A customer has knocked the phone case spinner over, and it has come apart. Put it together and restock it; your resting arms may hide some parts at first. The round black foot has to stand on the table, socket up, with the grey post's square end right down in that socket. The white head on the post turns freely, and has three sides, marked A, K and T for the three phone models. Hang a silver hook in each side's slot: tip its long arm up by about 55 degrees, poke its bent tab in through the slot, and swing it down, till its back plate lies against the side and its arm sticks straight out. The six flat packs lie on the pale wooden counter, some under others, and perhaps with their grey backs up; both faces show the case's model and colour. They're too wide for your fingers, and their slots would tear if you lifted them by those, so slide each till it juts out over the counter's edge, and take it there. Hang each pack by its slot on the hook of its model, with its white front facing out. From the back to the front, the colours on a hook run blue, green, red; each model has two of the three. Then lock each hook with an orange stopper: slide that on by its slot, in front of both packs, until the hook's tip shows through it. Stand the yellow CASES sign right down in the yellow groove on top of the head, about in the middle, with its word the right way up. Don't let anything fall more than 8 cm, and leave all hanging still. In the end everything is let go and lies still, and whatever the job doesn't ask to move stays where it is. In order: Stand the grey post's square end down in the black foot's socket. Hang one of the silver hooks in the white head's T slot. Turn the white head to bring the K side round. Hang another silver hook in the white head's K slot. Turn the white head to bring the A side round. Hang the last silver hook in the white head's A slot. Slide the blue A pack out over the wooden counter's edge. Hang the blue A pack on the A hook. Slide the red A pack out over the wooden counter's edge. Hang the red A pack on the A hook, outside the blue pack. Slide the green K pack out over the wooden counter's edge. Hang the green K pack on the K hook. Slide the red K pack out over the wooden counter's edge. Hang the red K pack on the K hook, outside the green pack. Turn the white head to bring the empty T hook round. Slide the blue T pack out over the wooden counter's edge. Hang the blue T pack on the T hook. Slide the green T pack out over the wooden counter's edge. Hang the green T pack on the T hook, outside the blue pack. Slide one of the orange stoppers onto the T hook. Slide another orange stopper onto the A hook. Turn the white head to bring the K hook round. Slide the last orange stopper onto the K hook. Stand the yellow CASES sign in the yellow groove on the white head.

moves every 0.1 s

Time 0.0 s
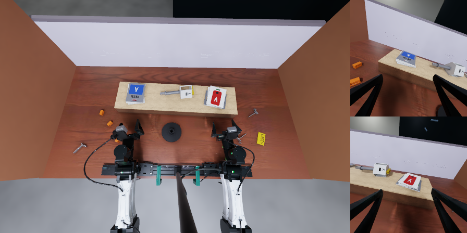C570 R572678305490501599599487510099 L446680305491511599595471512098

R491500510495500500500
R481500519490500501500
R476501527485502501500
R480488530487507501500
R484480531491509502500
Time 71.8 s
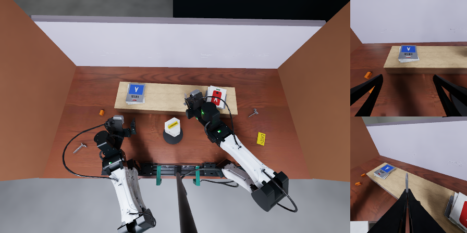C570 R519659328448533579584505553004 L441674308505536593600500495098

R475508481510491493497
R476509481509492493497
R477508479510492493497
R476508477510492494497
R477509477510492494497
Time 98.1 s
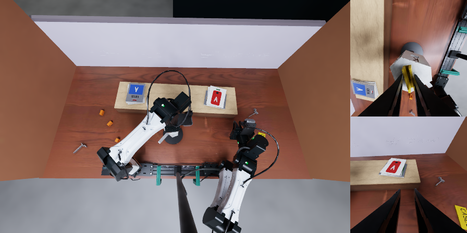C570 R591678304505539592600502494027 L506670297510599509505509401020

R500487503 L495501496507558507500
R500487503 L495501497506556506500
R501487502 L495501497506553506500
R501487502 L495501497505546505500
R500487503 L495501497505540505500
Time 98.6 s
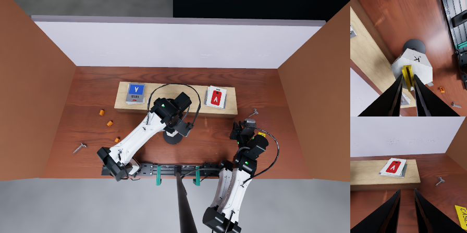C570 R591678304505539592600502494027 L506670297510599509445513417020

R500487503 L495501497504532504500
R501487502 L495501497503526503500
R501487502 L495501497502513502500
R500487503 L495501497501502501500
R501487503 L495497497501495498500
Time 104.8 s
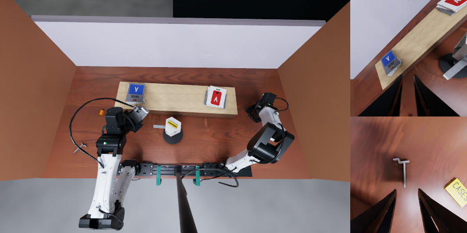C570 R637712326534592520548501412044 L463666312527563573572537442020

R505496508500500497500 L480511498502482482500
R505496508 L480512497502483482500
R504498507 L480513496503483481500
R504498507 L480513496504483481500
R504498507 L481513495504484481500
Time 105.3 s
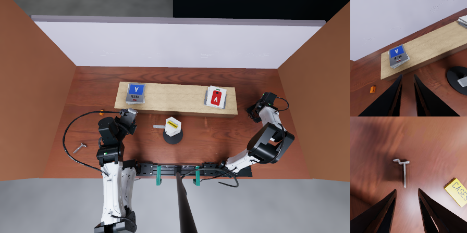C570 R637712327534592520548502412044 L452669311517551584591524467020

R504498507 L481513495504485482500
R504498507 L489512496502490486500
R504498506 L491511496502492487500
R503499503 L491510497502493488500
R502499502 L490510497502493489500
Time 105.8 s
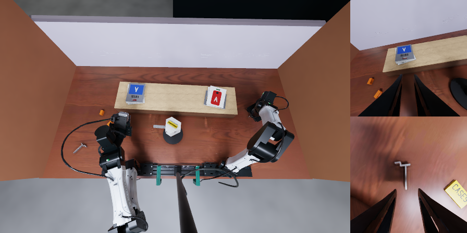C570 R638711328536591520548500412044 L445671309509542590598512485020

L493509497502494491500
L497508498501497493500
L497507498501497494500
L496507498501497494500
L494508498502496494500
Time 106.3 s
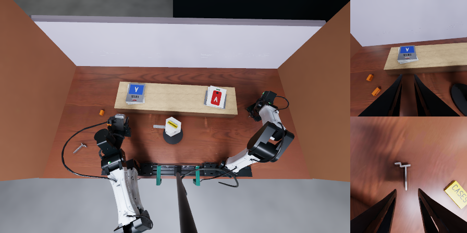C570 R638711328536591520548500412044 L443672309505538592600506492020

L494508498502496493500
L497508498501498494500
L500506499499499496500
L501505500
L501504500
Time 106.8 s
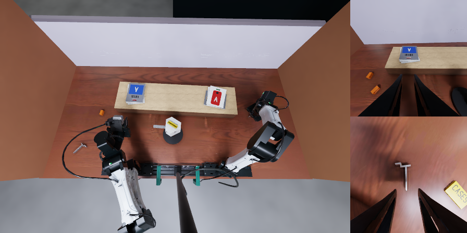C570 R638711328537591520548500412044 L441673308503536593600501496020

L501504500
L501504500
L500504500
L500504500
L501504500
L501504500
L501504500
L501504500
L501504500
L501504500
L501504500
L501504500
L500504500
L500504500
L501504500
L501504500
L501504500
L501504500
L501504500
L501504500
L501504500
L501504500
R506507502500500499480 L501504500
R512513504501500499480 L501504500
R514520506501500499490 L501504500
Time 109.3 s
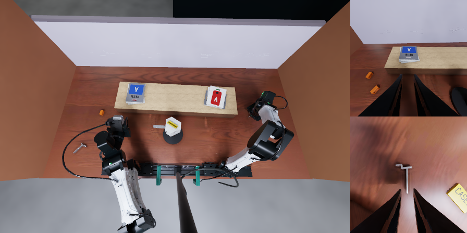C570 R639714330537590521549500413025 L441673308504536593600501496020

R512521504 L501503500
R510516502
R510513500
R510511500
R510510501
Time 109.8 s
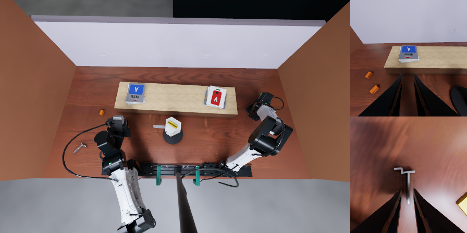C570 R642721332537590521549499413024 L441674308504536593600501496020

R509510500
R508508501
R508506501
R507503500
R506501499
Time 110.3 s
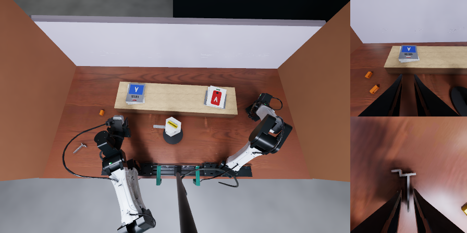C570 R643724332537591520549499413024 L441674308504537593600500496020

R502500499
R499501500501501501500
R498501499
hold
R501501498
R501501498
R501501498
R501501498
R501501498
R501501498
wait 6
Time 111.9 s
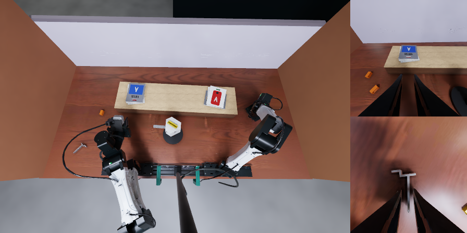C570 R643724332537591520549500413024 L441674308504537593600500496020

hold
hold
hold
hold
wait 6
R500501499500500500476
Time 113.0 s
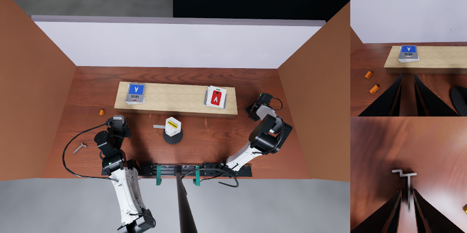C570 R643724332537591521549500413015 L441674308504537593600500496020

R500501498499500500476
R499500499499500500494
hold
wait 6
R500493499
R500485499
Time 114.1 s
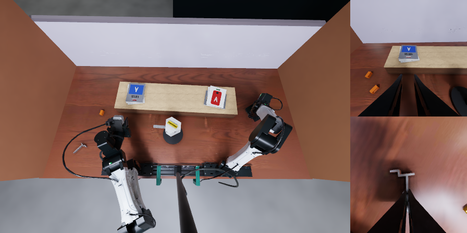C570 R642724332536591520549500413004 L441674308504537593600500496020

R492475496500499503497
R484467493501499505497
R476466492503499508497
R472468494505499509497
R467474491505499511497
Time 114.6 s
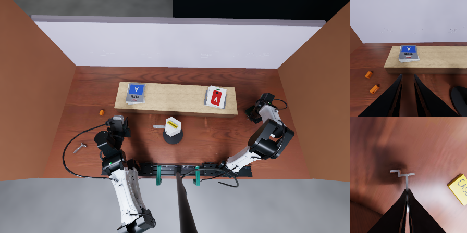C570 R634717324525596512548499412004 L441674308504537593600500496020

R473483496505499509497
R470488493504499510497
R465488489503499511497
R459486484502499513497
R468486492504499510497
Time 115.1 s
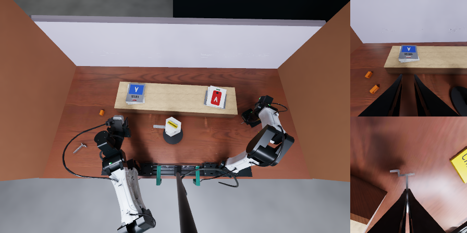C570 R622714316511599510548504412004 L441674308504537593600500496020

R469487491504499510497
R465488486502500512497
R460487481501500514497
R468487489503500511497
R467487493504500511497
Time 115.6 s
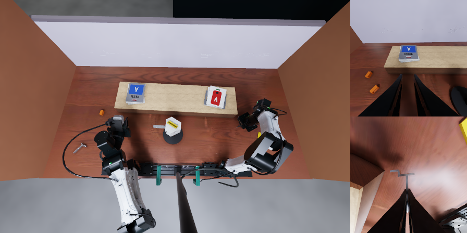C570 R610711308496600507545507411004 L441674308504537593600500496020

R461488491503500512497
R455487488502500514497
R468489494504500510497
R467490502506500510497
R460490505507499511497
